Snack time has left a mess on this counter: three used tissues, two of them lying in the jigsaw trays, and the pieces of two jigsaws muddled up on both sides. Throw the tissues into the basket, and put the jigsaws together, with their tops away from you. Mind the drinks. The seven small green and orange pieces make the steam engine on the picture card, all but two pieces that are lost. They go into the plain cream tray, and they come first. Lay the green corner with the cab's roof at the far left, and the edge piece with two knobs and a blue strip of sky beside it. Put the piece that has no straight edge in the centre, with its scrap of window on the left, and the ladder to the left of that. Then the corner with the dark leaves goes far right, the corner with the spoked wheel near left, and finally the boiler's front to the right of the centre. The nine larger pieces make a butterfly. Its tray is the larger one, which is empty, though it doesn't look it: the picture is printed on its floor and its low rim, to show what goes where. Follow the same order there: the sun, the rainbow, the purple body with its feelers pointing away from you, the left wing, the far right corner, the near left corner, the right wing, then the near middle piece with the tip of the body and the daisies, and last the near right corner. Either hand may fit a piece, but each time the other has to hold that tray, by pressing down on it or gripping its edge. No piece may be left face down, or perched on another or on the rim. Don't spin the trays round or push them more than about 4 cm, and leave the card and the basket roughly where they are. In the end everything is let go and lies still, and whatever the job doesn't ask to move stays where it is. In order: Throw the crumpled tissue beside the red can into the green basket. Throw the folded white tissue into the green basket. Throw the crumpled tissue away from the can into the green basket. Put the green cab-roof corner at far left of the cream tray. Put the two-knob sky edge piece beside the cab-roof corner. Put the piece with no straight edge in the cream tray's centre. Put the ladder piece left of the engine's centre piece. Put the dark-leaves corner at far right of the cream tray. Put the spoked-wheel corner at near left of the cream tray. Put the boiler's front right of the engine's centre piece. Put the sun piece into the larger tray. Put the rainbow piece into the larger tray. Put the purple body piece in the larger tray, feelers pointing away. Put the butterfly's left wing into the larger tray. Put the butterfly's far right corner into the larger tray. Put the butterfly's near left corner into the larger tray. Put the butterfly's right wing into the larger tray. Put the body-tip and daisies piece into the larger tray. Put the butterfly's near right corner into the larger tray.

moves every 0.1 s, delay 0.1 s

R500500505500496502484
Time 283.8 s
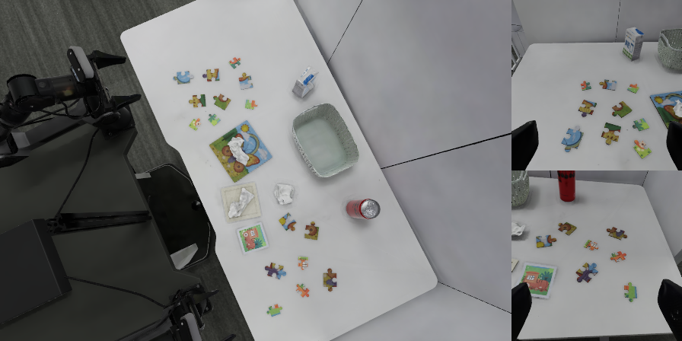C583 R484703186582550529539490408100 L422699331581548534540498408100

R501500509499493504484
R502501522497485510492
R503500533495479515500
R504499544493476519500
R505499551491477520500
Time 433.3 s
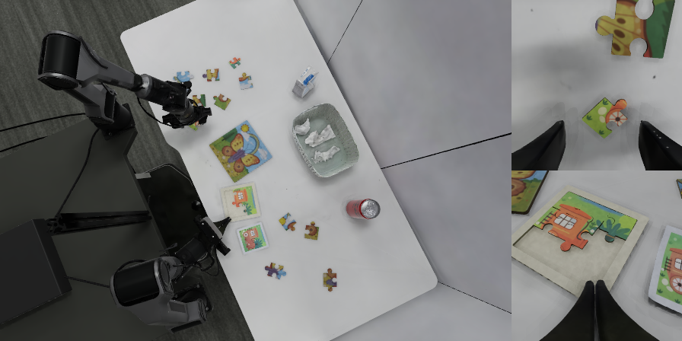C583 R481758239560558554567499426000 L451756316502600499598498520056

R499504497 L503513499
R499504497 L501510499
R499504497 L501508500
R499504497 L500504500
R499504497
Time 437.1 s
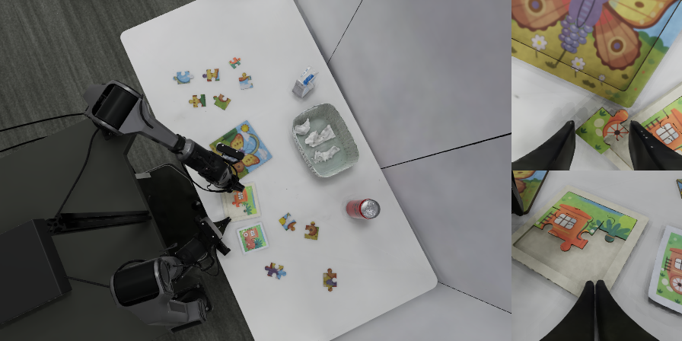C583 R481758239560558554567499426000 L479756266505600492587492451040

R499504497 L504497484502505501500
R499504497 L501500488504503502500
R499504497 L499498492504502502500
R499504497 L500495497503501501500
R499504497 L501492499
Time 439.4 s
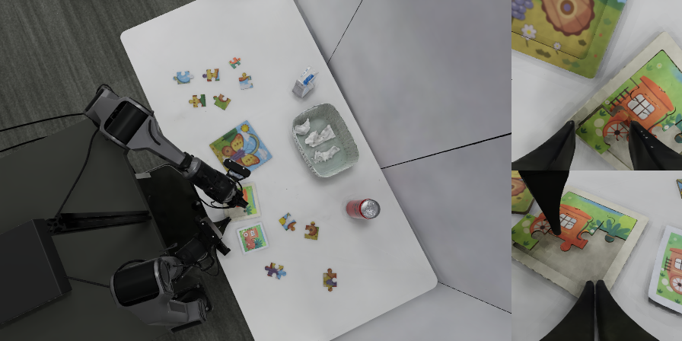C583 R481758239560558554567499426000 L480757259502600497584496446040

R499504497 L499507500
R499504497 L499505500
R499504497 L499505501
R499504497 L499505500
R499504497 L499505501
R499504497 L499504501
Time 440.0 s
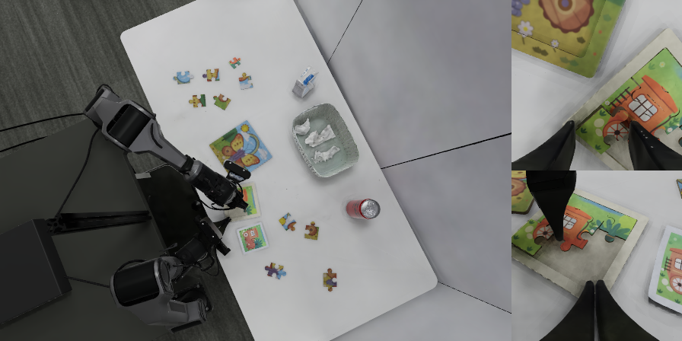C583 R481758239560558554567499426000 L480758259501600499584498446040

R499504497 L500503500
R499504497
R499504497
R499504497
R499504497
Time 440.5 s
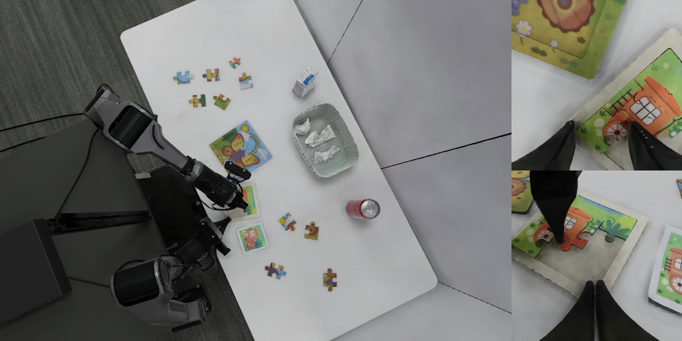C583 R481758239560558554567499426000 L480759259501600499584499446040

R499504497
R499504497 L500500500500500500508
R499504497 L500500500500500500508
R499504497 L500500500500500500505
R499504497
R499504497
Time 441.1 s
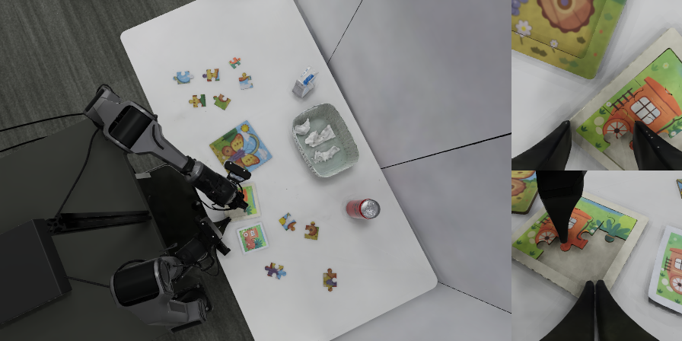C583 R481758239560558554567499426000 L480759259501600499584499446046

R499504497
R499504497
R499504497
R499504497
R499504497
R499504497
R499504497
R499504497
R499504497
R499504497
R499504497
R499504497
R499504497
R499504497
R499504497 L500494500
R499504497 L500488500
R499504497 L500483506499504500508
R499504497 L501478512499507498508
R499504497 L502482530499516500505
R499504497 L501489546501523502500
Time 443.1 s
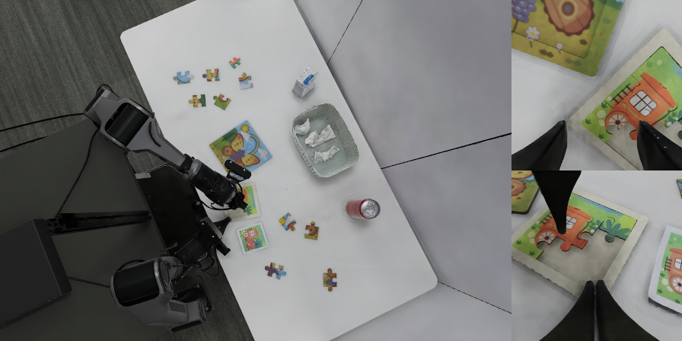C583 R481758239560558554567499426000 L480753264501600499578499438054

R499504497 L501495563502530504500
R499504497 L501497570501535505500
R499504497 L501497573500537505500
R499504497 L501497574498537505500
R499504497 L501497574497536504500
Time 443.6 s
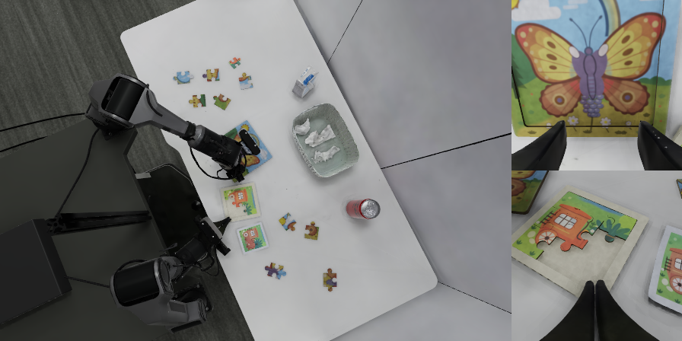C583 R481758239560558554567499426000 L481753290493600501545504411054

R499504497 L501497573496536503500
R499504497 L500497572495536502500
R499504497 L500496572495535501500
R499504497 L500496572495535499500
R499504497 L500497572495535498500
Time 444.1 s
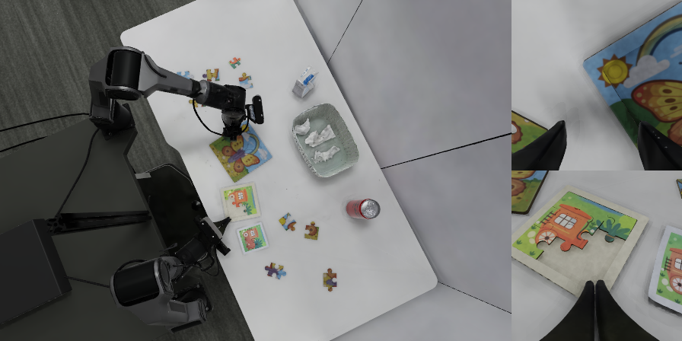C583 R481758239560558554567499426000 L482753325490599499493499400054

R499504497 L500497571496535497500
R499504497 L502497571496536496500
R499504497 L504497572497537495500
R499504497 L504499572498537495500
R499504497 L503501565499535495500
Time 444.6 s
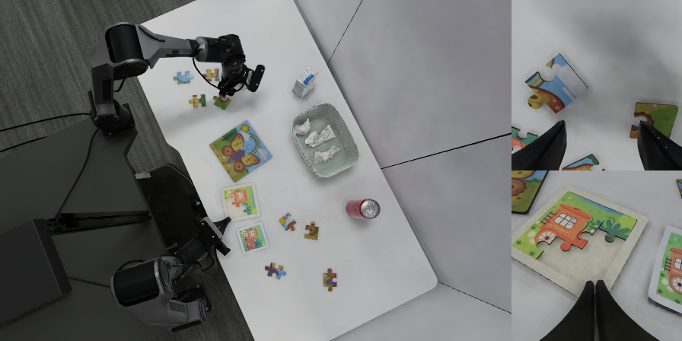C583 R481758239560558554567499426000 L482752354494600499450496414054

R499504497 L502501559500533495500
R499504497 L501503542500525496500
R499504497 L502504528500518497500
R499504497 L503506513500509498500
R499504497 L503506506500504498500
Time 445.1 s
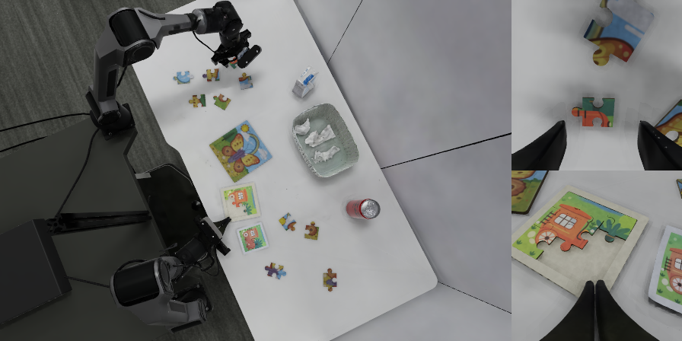C583 R481758239560558554567499426000 L482753371497600500424498435054

R499504497 L503504502
R499504497 L502502502
R499504497 L502502501
R499504497 L502502501
R499504497 L502502501
R499504497 L501502501
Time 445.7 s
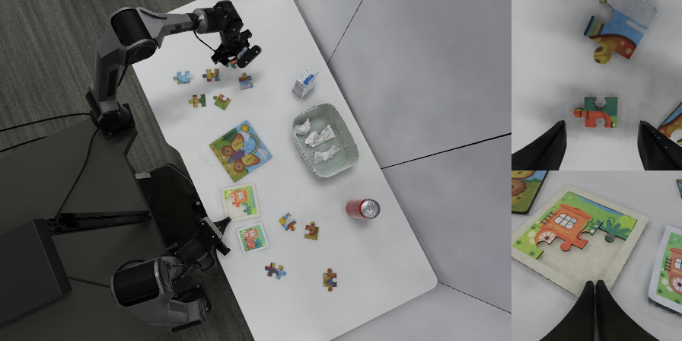C583 R481758239560558554567499426000 L482754371497600501424498435054

R499504497
R499504497
R499504497
R499504497
R499504497
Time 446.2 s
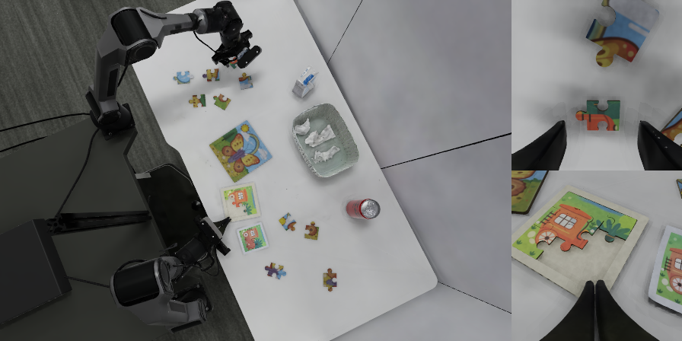C583 R481758239560558554567499426000 L483754371498600500424499435054

R499504497
R499504497
R499504497 L502505501
R499504497 L505510502
R499504497 L505513502
R499504497 L505512502
R499504497 L505508502
R499504497 L504505501
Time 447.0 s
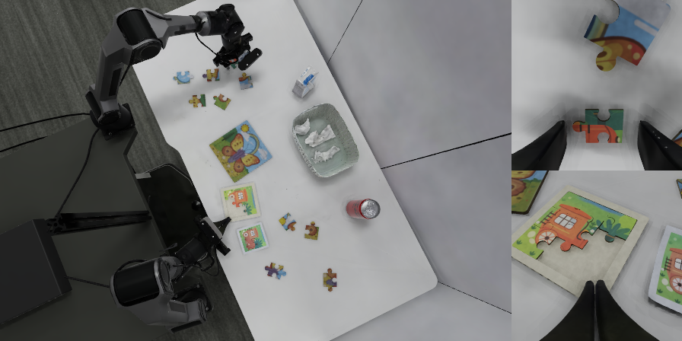C583 R481758239560558554567499426000 L483759371497600500424498435054

R499504497 L503503501
R499504497 L502501500
R499504497
R499504497 L502501500
R499504497 L502501501
R499504497 L502501501
R499504497
R499504497
R499504497
R499504497
R499504497
R499504497
R499504497
R499504497 L501501500500500499481
R499504497 L501500500500500499481
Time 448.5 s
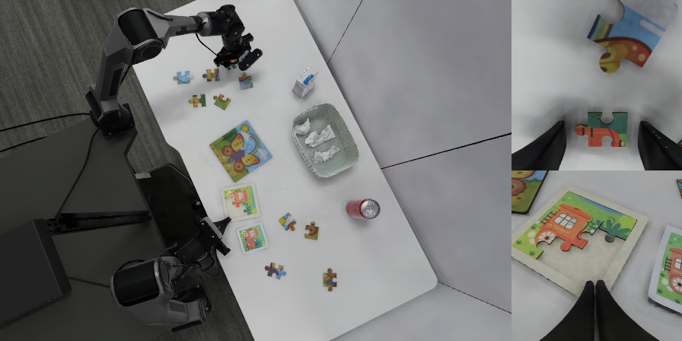C583 R481758239560558554567499426000 L484760372498600500424499435043

R499504497 L501501500500500500489
R499504497
R499504497
R499504497
R499504497 L498494500
R499504497 L498488500
R499504497 L498479493500498499500
R499504497 L498470485501497498500
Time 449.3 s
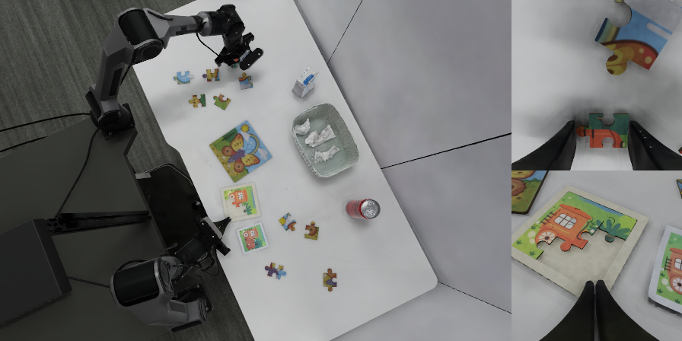C583 R481758239560558554567499426000 L485759372500600500424500435038

R499504497 L498472467500492499500
R499504497 L499479449498487501500
R499504497 L499488432496483504500
R499504497 L498491423496481506500
R499504497 L497491418497480506500
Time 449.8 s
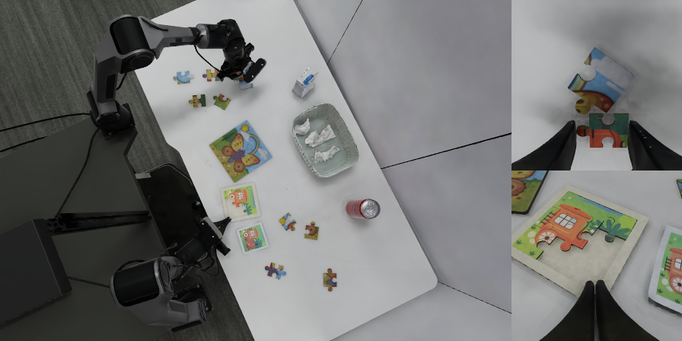C583 R481758239560558554567499426000 L487755353499600499436499423038

R499504497 L496491417498480506500
R499504497 L495491418498480505500
R499504497 L495491419499480504500
R499504497 L494491419499480503500
R499504497 L494491419500480502500
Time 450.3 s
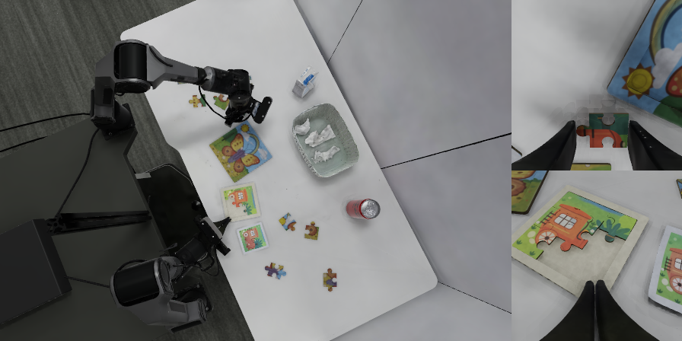C583 R481758239560558554567499426000 L488755318495600497458496410038

R499504497 L495492420500480502500
R499504497 L497493421500479501500
R499504497 L497494422499478500500
R499504497 L497495422498478500500
R499504497 L497494422497477499500
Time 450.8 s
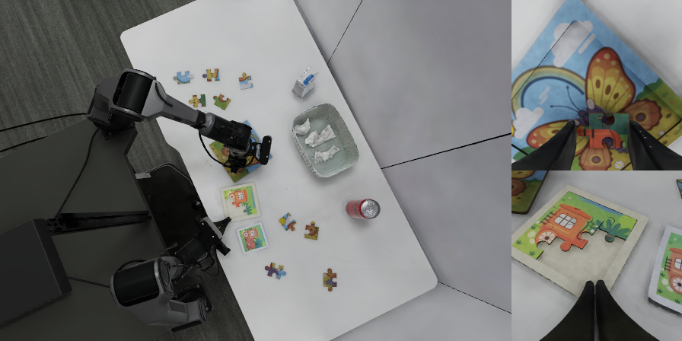C583 R481758239560558554567499426000 L489755284499600496484495401038

R499504497 L497494422497476499500
R499504497 L497494429496476499500
R499504497 L496494436496478499500
R499504497 L496494455497483500500
R499504497 L496493470498488501500
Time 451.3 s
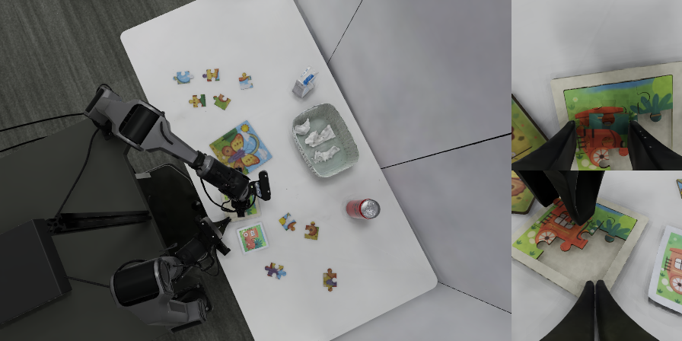C583 R481758239560558554567499426000 L491756255505599490513490401038

R499504497 L495496484502493502500
R499504497 L495498491505496503500
R499504497 L495497496505498503500
R499504497 L495495500504500502500
R499504497 L496493503503500501500
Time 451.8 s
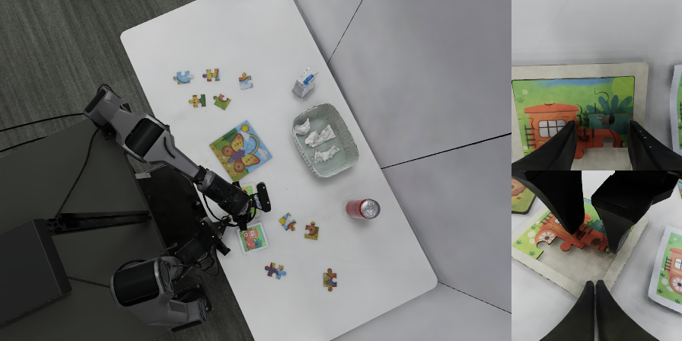C583 R481758239560558554567499426000 L490758249504600492520491402038

R499504497 L496491504
R499504497 L496491503
R499504497 L496491503
R499504497 L497492502
R499504497 L499493501
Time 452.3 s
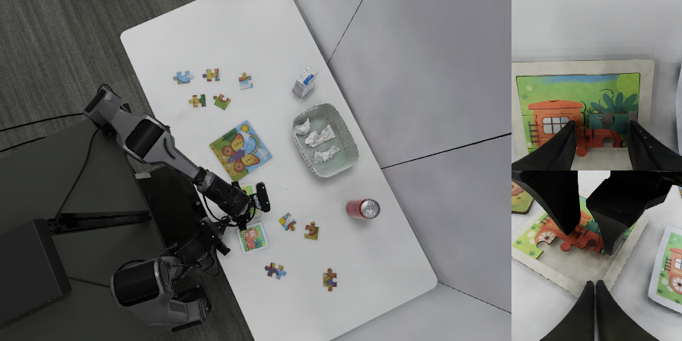C583 R481758239560558554567499426000 L489758250502600494520494402038

R499504497 L500493500
R499504497 L501494499
R499504497 L501497499
R499504497
R499504497
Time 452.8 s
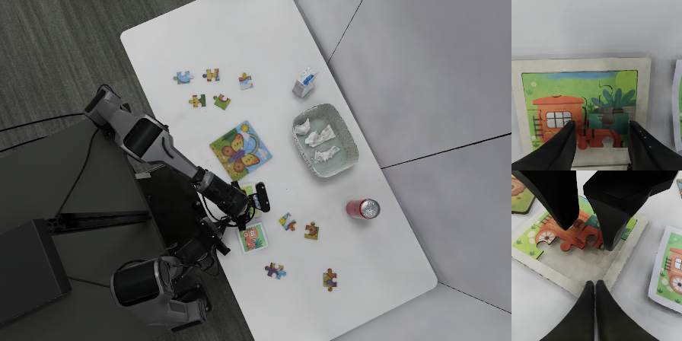C583 R481758239560558554567499426000 L490756250503600494520494402038

R499504497
R499504497 L500503498501500501500
R499504497 L500506495503500501500
R499504497 L500508494503500502500
R499504497 L498512495504500503500
R499504497 L498512498503500503500
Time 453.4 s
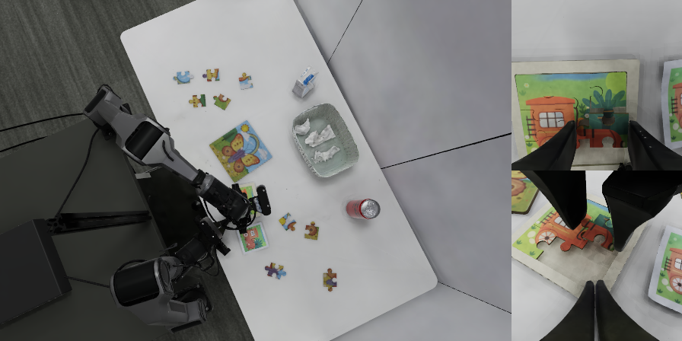C583 R481758239560558554567499426000 L490756247503600496519495402038

R499504497 L498510501502500502500
R499504497 L499508502
R499504497 L499507502
R499504497 L499507502
R499504497 L499507501
R499504497 L499506501
R499504497 L499504501
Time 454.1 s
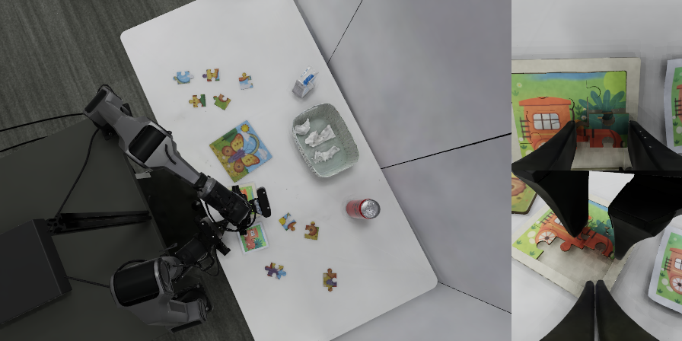C583 R481758239560558554567499426000 L490758247501600497519497402038

R499504497
R499504497
R499504497
R499504497
R499504497
R499504497 L500500500500500500508
R499504497 L500501500500500500508
R499504497 L500501500500500500505
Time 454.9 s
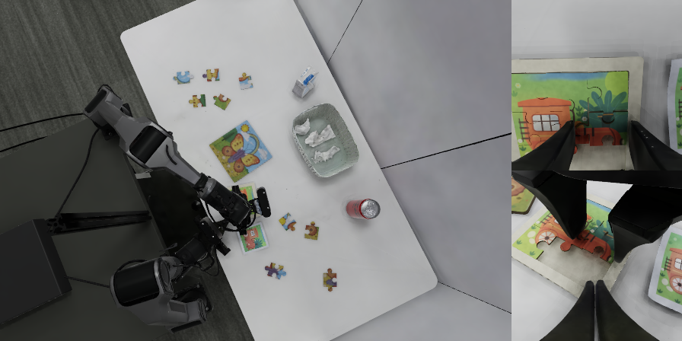C583 R481758239560558554567499426000 L490758247501600497519497402045

R499504497
R499504497
R499504497
R499504497
R499504497
R499504497
R499504497
R499504497
R499504497
R499504497
R499504497
R499504497
R499504497
R499504497
R499504497
R499504497
R501498501501501499500 L500495500
R504491505504500497500 L500489500
R505487508506500496500 L499485503499501498500
R507483510508500494500 L499482506498502497500
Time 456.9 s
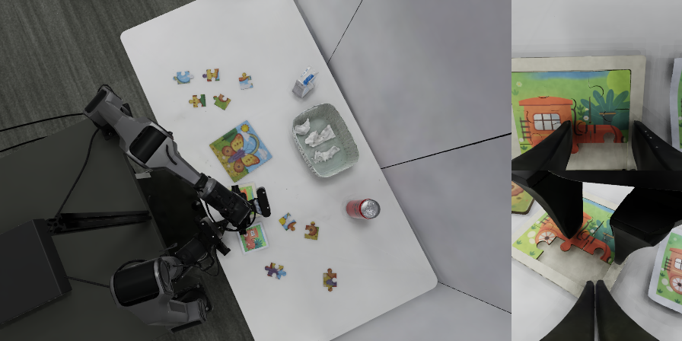C583 R481758239560558554567499426000 L489758248500600498519498402045

R506478510508500495500 L496483514496505493460
R505471509508500495500 L495487521494508490460
R508458509513501499540 L494491527491511485470
R512449507518502502540 L495492532490512482489
R520457505513503504540 L495491534490513479500
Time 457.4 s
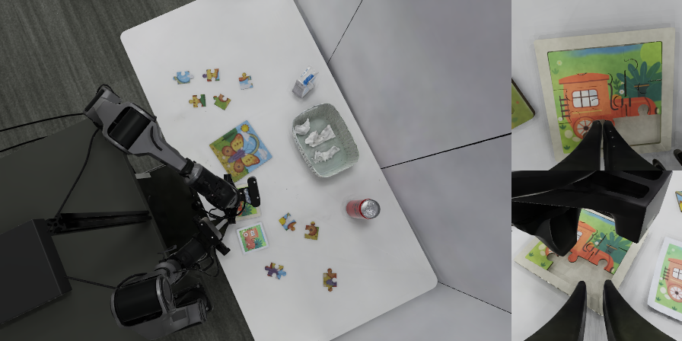C583 R481750240559556558567507426031 L483756258510599492509491401000

R527469504506502504524 L495490533490513477500
R532480504497497502510 L496490533491512475500
R535483507492493500500 L496490533492511474500
R538483509488487497500 L495490533494509474500
R540484508486483495500 L495489533496508474500
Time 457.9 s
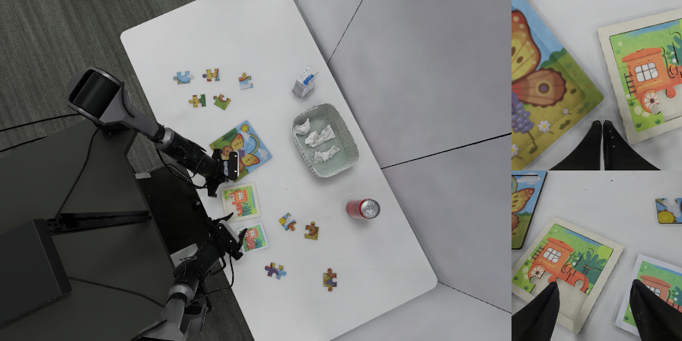C583 R491747238549569553568508427055 L477755274535591479488482402000

R542484507483478492500 L495489533497507474500
R544485506481474491500 L495488534500507473500
R545485505479469490500 L495488535502506473500
R546487503478466490500 L495487536503504473500
R545490501475461491500 L496488534504502476500
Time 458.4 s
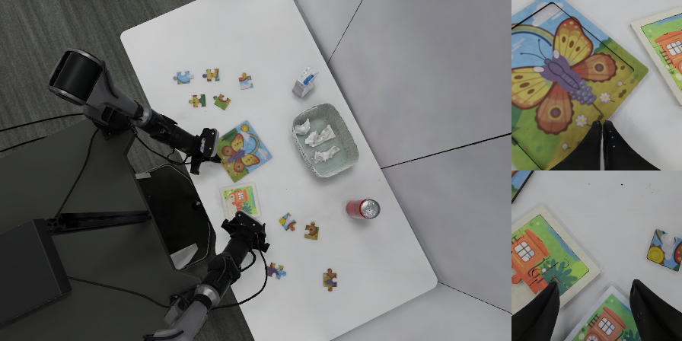C583 R505745239526586544593489466055 L470755291561575475474489404000

R546491501474457492500 L497487531505501479500
R547492500473454492500 L500491522504500483500
R547493499473451493500 L501497516503500488500
R544497499474454495500 L503502509502500493500
R541500500475457496500 L503504505501499495500
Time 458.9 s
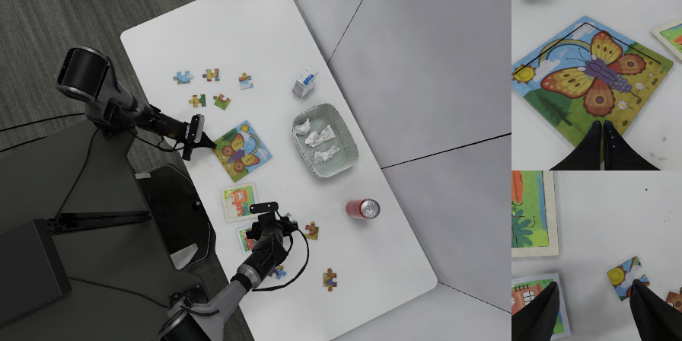C583 R518745239505598520594488532055 L469754298572565477472497404000

R534512501481469499500 L503502502501500497500
R527521502486478501500 L503499502
R519521505494488499500 L503498502
R515516508499494496500 L503498501
R515506511503498494500 L503498502
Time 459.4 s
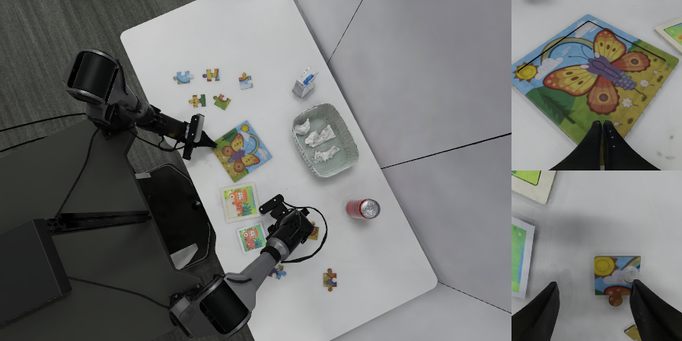C583 R523754236494600496580507560055 L469755298573565477472498404000

R516500512505499493500 L503498502
R516497513506500492500 L503498501
R517496513506500492500 L502498501
R517496513506500492500
R516496513506500492500
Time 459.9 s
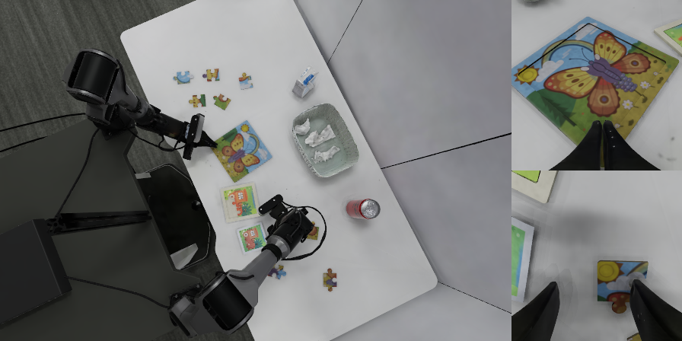C583 R524755236495600496579506560055 L469755299574564477472499404000

R514496511505500493500
R510497508504500495500
R506497505502500498500
R502498502
R501498501
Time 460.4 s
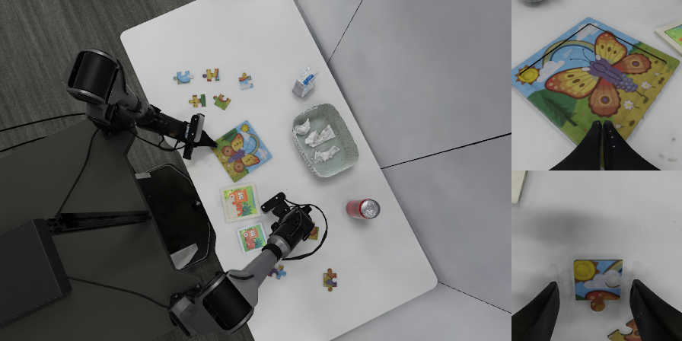C583 R527754239500600500579499561055 L469755299574564478472499404000

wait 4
R500505498 L496506500501500503500
R501511498 L492511501501500506500
R501514498 L490514502502500507500
R500517499 L487515502502500508500
R500515498 L487514502502500508500
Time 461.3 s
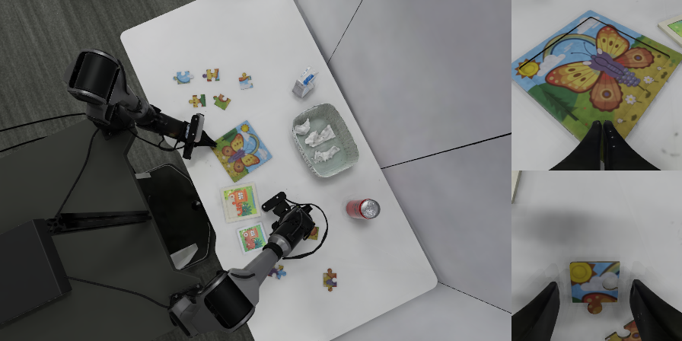C583 R527756239500600500579500561055 L468757299572567479473499404000

R499512498 L486514502502500508500
R499509497 L488512502502501507500
R499507497 L490509501501501505500
R499506497 L491507500501501504500
R499506497 L492507500501501504500
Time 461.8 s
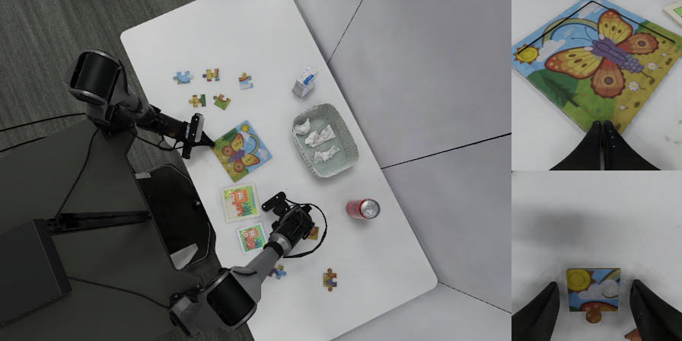C583 R527758239500600501579499561055 L467758300569569480473499404000

R499506497 L492507500501501504500
R499505497 L492507500501501504500
R500503498 L492507500501501504500
L493506500501501503500
L495505500
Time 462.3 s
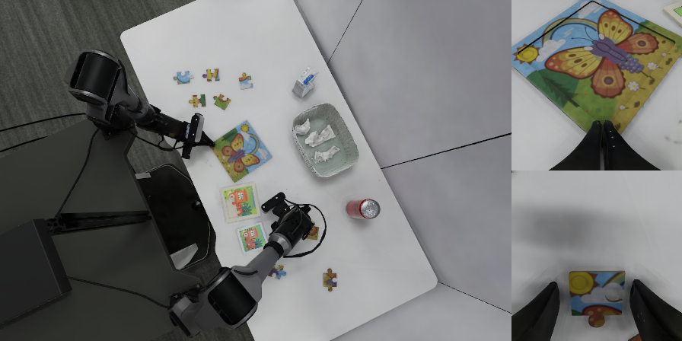C583 R527759239500600500579500561055 L466758300569569480473499404000

L495505500
L495505500
L496504500
L497503500
L497503500
L497503500
L497502500
L497502500
L497502500
L498502500
L498502500
L498502500
L498502500
L498502500
R500500500500501499482 L498502500
R500500500500500499482 L498502500
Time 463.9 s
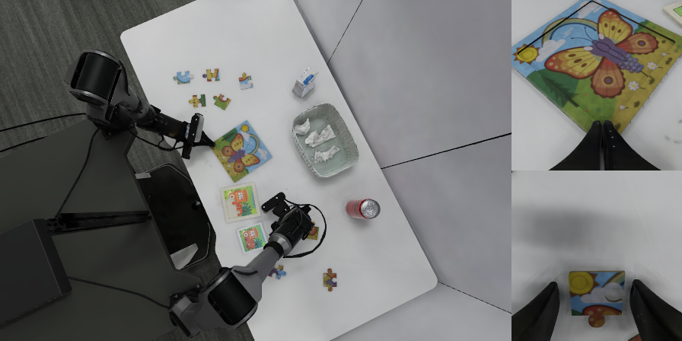C583 R527759238499600500579501561043 L466758300569569480473499404000

R501500501500500499490 L498502500
R502500503 L498502500
R502500502 L498502500
R502500502 L498502500
R502494502 L498502500
R502487502 L498502500
R499477508503504497500 L498502500
R497468514505507495500 L498502500
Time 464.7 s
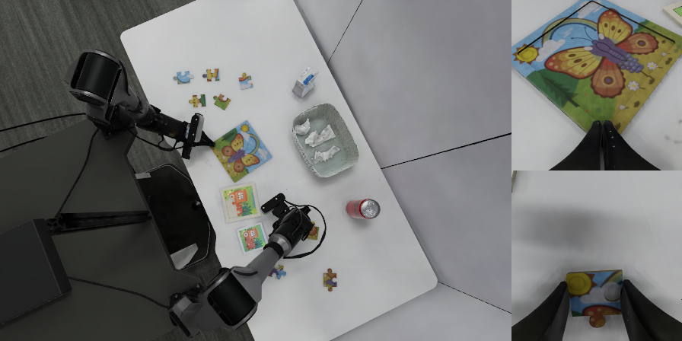C583 R527759238500600500580500560039 L466758300569569480473499404000

R488471530506517497500 L498502500
R479479543506525500500 L498502500
R470486558506534503500 L498502500
R465490566507540505500 L498502500
R461493568507544507500 L498502500
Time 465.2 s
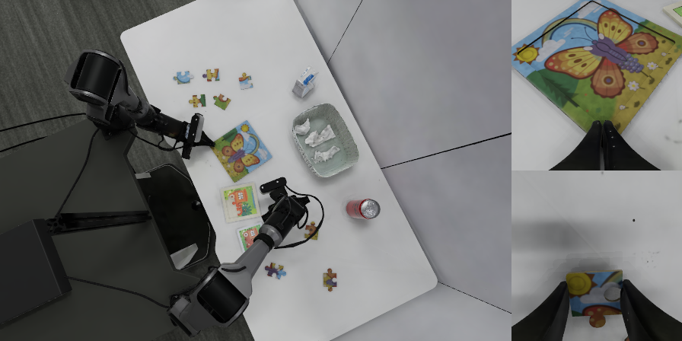C583 R522753255506600507595492529039 L466758300569569480473499404000

R459494568507546508500 L498502500
R459493568508548509500 L498502500
R459493568508549510500 L498502500
R459493568509549512500 L498502500
R459492567509549513500 L498502500
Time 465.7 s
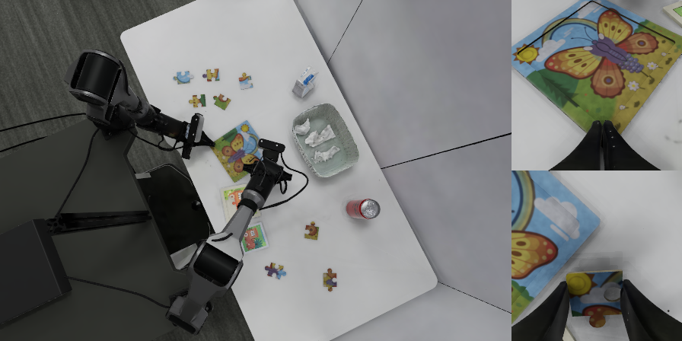C583 R509754283506599515593500463039 L466758300569569480473499404000

R461492561509545513500 L498502500
R463492555509542513500 L498502500
R471492540506531511500 L498502500
R477492527504522509500 L498502500
R482494516499511505500 L498502500
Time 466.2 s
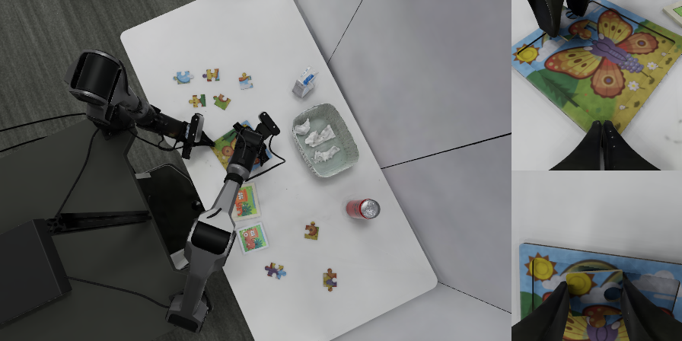C583 R498755304504597524559517421039 L466758300569569480473499404000

R484497510496505502500 L498502500
R487496505495502501500 L498502500
R488494501497500501500 L498502500
R490492499 L498502500
R492491500 L498502500
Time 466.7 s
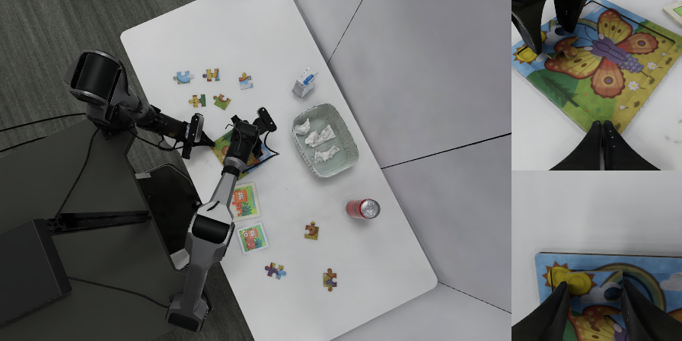C583 R496757306504598520556515418039 L466758300569569480473499404000

R492491500 L498502500
R493491500 L498502500
R493491500 L498502500
R495491501 L498502500
R498492501 L498502500
R500494501 L498502500
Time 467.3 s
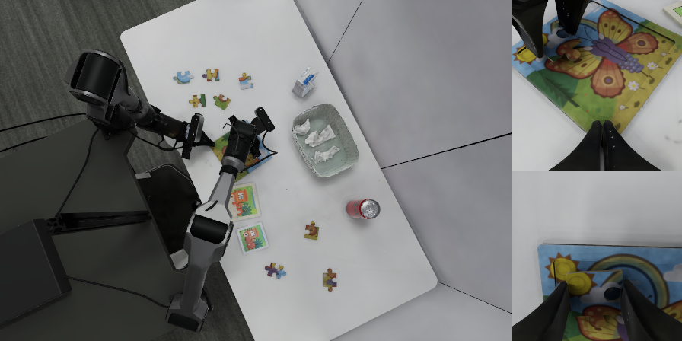C583 R494756305503598519556514419039 L466758300569569480473499404000

R500497501 L498502500
L498502500
L498502500
L498502500
R499502504498502500500 L498502500
R497504508497503499500 L498502500
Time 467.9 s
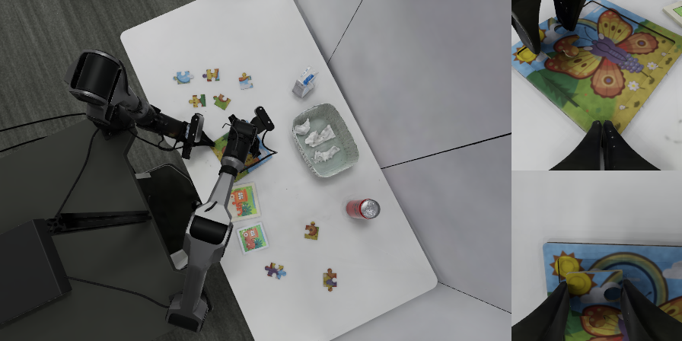C583 R494754307503598520556515418039 L466758300569569480473499404000

R496506509496504499500 L498502500
R495512505494503499500 L498502500
R497512501495502499500 L498502500
R500511498496501499500 L498502500
R501509497 L498502500
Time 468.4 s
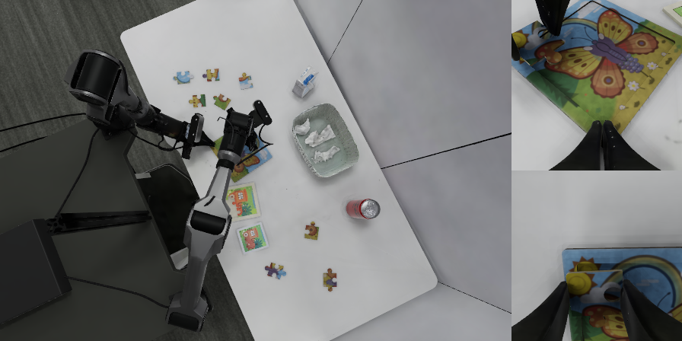C583 R492754310505598517553512416039 L466758300569569480473499404000

R502508498 L498502500
R501508498 L498502500
R501508497 L498502500
R500506498 L498502500
R500504498 L498502500
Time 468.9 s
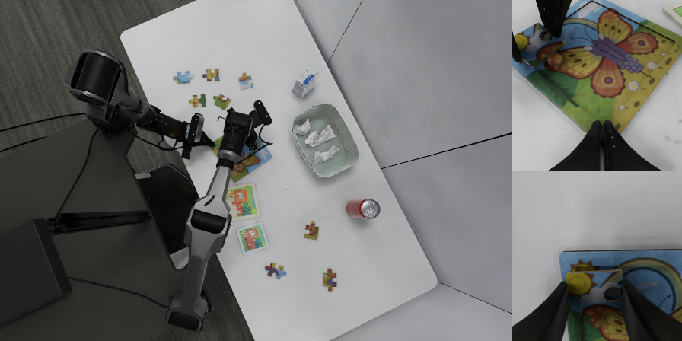C583 R493755310506598516553511416039 L466758300569569480473499404000

R500503498 L498502500
L498502500
L498502500
L498502500
L498502500
L498502500
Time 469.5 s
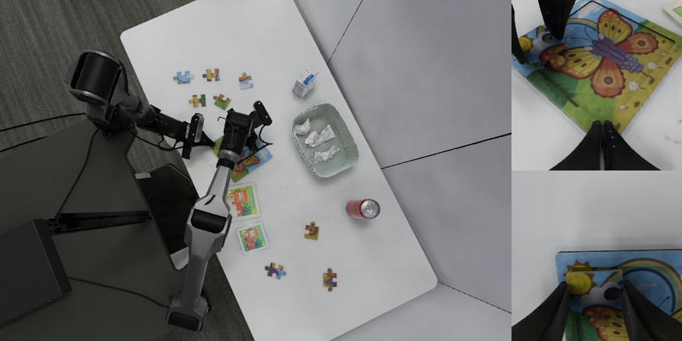C583 R493756309506599516553510416039 L466758300569569480473499404000

L498502500
L498502500
L498502500
R501495498503500501500 L498502500
R503492495506500502500 L498502500
R503493499505500501500 L498502500
R502493506503500500500 L498502500
